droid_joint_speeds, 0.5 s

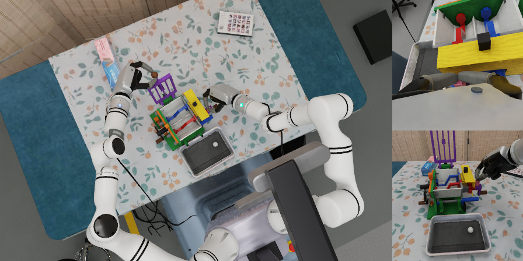R joints 81 -69 -2 -100 -11 34 6, 428 -58 137, -27 73 -63, 96 12 -27, 0, tips -11 84 125, -9 110 131, -17 87 81, -34 86 77, -53 91 74. L joints -68 -68 -35 -59 35 -11 -19, 581 68 304, -17 -88 -45, 97 -7 -24, 21, tips -5 72 133, -4 118 140, 7 85 85, 25 87 81, 44 93 78. Camera 255 77 1385, 10 -5 -99, -44 -90 0

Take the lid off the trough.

[0.00, 0.00, 0.00, 0.00, 0.00, 0.00, 0.00, 1.00, 0.000, 0.000, 0.000, 0.000, 0.000, 0.000, 0.000, 0.000, 0.000, 0.000, 0.000, 0.000, 0.000, 0.000, 0.000, -0.02, -0.12, -0.10, 0.25, -0.01, -0.18, 0.08, 0.97, 0.000, 0.000, 0.000, 0.000, 0.000, 0.000, 0.000, 0.000, 0.000, 0.000, 0.000, 0.000, 0.000, 0.000, 0.000]
